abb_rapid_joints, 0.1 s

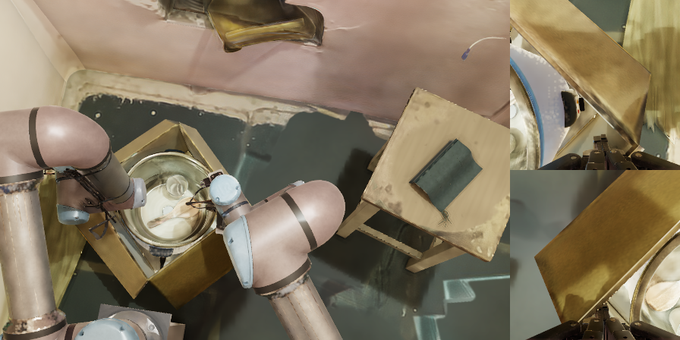R joints 127 -20 96 -166 -89 38, 386 154 -341, 0 0 -100, -1 100 0, 0. L joints 105 -20 115 -185 -90 16, 410 556 -348, -1 0 -100, 1 100 0, 0. Camera 96 40 1369, 24 3 -97, 14 -99 0
T_ROB_R: MoveAbsJ [127.4,-19.9,96.4,-166.0,-89.4,37.7], vmax, fine, tool0;
T_ROB_R: g_MoveTo 0.0;
T_ROB_L: MoveAbsJ [105.0,-20.0,115.4,-184.5,-89.7,16.2], vmax, fine, tool0;
T_ROB_L: g_MoveTo 0.1;

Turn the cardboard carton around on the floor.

T_ROB_R: MoveAbsJ [127.6,-20.1,97.3,-166.8,-89.5,38.8], vmax, fine, tool0;
T_ROB_L: MoveAbsJ [104.5,-20.3,115.0,-184.3,-89.5,16.6], vmax, fine, tool0;
T_ROB_L: g_MoveTo 0.2;
